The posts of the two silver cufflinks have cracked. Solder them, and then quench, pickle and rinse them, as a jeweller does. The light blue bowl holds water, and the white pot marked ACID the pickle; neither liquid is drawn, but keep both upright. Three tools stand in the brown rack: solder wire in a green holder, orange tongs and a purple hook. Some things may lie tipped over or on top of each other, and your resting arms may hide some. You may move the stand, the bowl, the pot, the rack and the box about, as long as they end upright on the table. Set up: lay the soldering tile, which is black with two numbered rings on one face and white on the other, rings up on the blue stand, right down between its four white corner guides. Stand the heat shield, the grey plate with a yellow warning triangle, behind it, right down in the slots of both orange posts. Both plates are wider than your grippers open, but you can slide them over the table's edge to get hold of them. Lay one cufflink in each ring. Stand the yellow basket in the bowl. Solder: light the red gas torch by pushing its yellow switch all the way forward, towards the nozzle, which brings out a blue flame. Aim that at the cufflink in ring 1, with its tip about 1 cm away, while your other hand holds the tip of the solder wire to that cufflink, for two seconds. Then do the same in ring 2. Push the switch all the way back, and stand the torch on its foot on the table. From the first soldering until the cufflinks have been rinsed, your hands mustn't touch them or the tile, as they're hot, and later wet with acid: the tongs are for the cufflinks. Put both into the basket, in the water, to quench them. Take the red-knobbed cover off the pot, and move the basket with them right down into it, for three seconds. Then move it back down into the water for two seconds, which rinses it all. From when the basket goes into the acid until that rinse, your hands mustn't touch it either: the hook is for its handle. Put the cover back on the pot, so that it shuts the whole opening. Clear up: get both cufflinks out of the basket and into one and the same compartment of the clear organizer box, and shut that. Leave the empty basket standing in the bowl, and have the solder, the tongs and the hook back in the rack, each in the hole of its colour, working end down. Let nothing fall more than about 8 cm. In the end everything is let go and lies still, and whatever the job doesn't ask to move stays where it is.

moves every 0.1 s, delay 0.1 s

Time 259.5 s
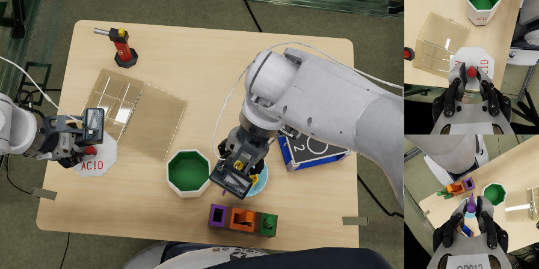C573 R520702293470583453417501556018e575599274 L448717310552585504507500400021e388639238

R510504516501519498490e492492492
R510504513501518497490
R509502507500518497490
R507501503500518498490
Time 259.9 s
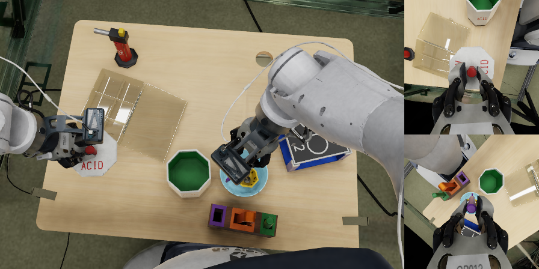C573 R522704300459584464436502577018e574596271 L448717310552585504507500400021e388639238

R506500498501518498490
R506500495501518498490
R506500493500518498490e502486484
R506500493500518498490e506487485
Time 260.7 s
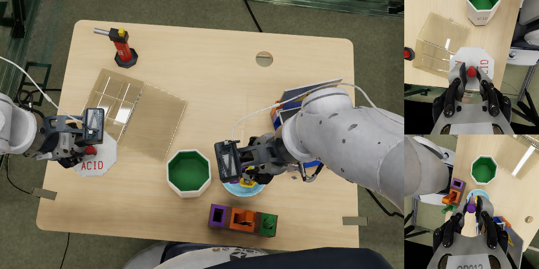C573 R525704298449585491487503599018e571586258 L448717310552585504507500400021e388639238

R506500493500517498490e514490487
R501497492500517500490
R502498495500518499490
R504498498500518499490e505493487
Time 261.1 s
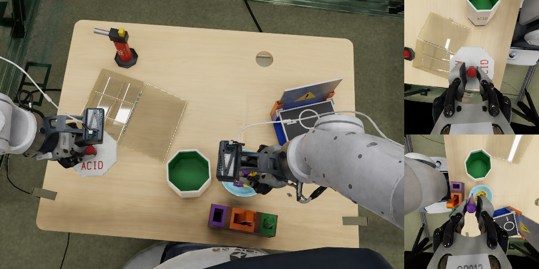C573 R527704296450586505514503599018e573583252 L448717310552585504507500400021e388639238

R505497503501517499490e511494491
R503495506501517500490
R503495511500516499490
R504496512500514499490
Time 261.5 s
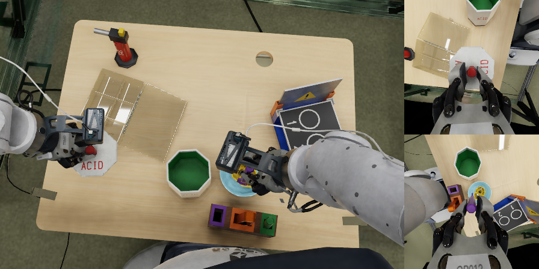C573 R529703299454587518540502591018e574580248 L448717310552585504507500400021e388639238

R503496512501511499490e509499499
R502497510501508499490e512500501
R499496507500506501490
R500497507500506500490
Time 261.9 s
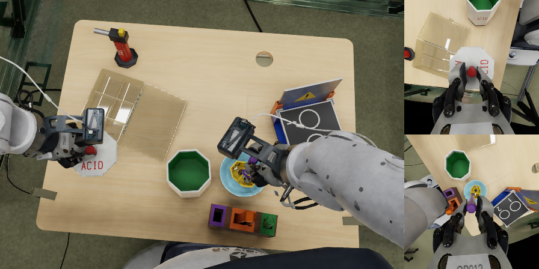C573 R531702303459588525554501584018e575580247 L448717310552585504507500400021e388639238

R500497507501506500490
R500497507501505500490
R501497507501505500490e505500501
R500498506501503500490e506500502
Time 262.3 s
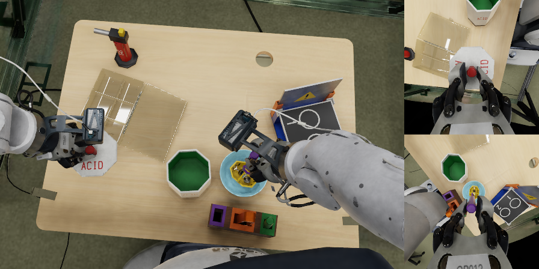C573 R531701306462588529561500579018e575580247 L448717310552585504507500400021e388639238

R498499502
hold
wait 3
R492508508500502501490
R485517516501504501490
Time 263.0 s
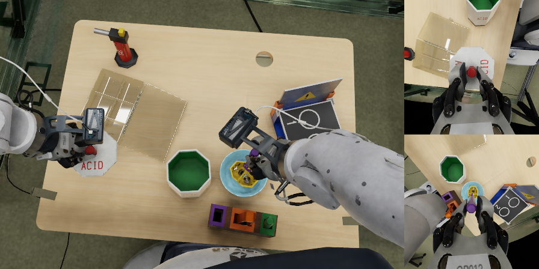C573 R531701307462588531563500577018e576581248 L448717310552585504507500400021e388639238

R488528510
R494533502e501520534
R503528495e510516526
R506519491
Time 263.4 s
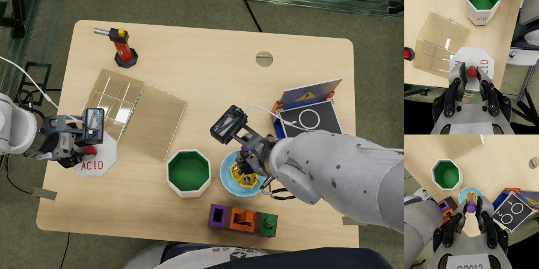C573 R528711311463587533565499576018e574586258 L448717310552585504507500400021e388639238

R511508489
R513499489
R507488495
R502482499
